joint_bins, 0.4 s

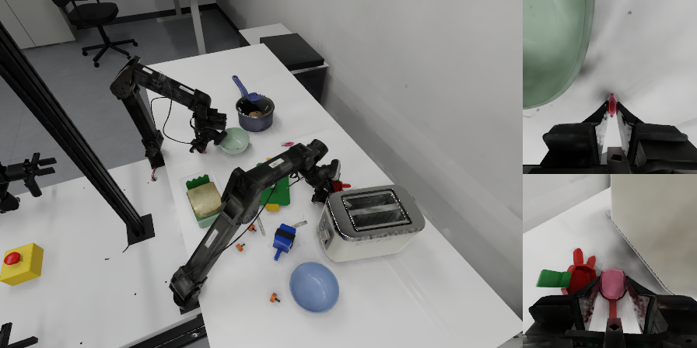R joints 23 140 126 -54 38 57, 549 -188 34, 50 -45 -74, -67 -74 0, 44. L joints -22 86 55 -68 -5 23, 189 239 14, -15 14 -98, -71 -71 1, 14. Camera 123 -568 798, 24 58 -78, 92 -39 0

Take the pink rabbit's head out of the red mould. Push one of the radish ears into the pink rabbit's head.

129 129 152 104 128 128 0 128 128 128 128 128 128 0
